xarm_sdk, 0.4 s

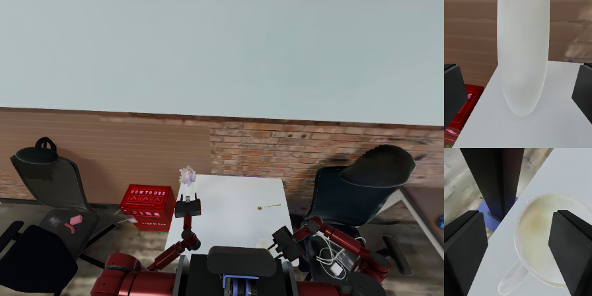R 222 -241 108, -28 58 -77, 84 54 10, 46. L 506 274 162, 94 17 -30, 17 -98 0, 78. Camera -52 46 1213, 69 2 -72, 5 -100 1
right.set_servo_cartesian([222.2, -240.8, 108.0, 172.2, -39.3, 127.6])
right.set_gripper_position(498)
left.set_servo_cartesian([506.5, 274.2, 162.1, -179.3, -72.4, 9.3])
left.set_gripper_position(850)

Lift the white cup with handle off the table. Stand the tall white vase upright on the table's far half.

right.set_servo_cartesian([220.0, -235.3, 107.6, 172.8, -39.6, 128.4])
right.set_gripper_position(432)
left.set_servo_cartesian([506.3, 273.1, 161.7, -179.9, -73.3, 9.9])
left.set_gripper_position(838)
